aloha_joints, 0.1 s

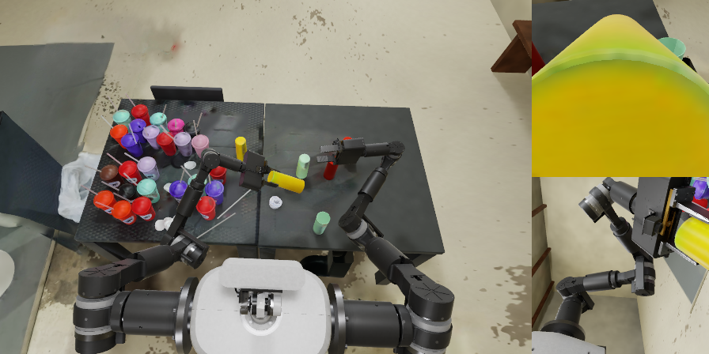R joints -47 99 134 -64 57 131 -6, 587 -197 415, -13 99 -3, 15 -1 -99, 80. L joints -119 -106 116 -90 -52 85 53, 545 -28 292, -4 -88 -47, -100 7 -6, 52. Camera -89 -12 1413, 50 2 -87, 5 -100 1
[-2.078, -1.848, 2.016, -1.569, -0.908, 1.484, 0.919, 0.65, -0.827, 1.730, 2.344, -1.118, 0.988, 2.290, -0.109, 1.00]

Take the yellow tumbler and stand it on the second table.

[-1.985, -1.926, 1.837, -1.708, -1.068, 1.318, 0.922, 0.15, -0.827, 1.730, 2.344, -1.118, 0.988, 2.290, -0.109, 1.00]
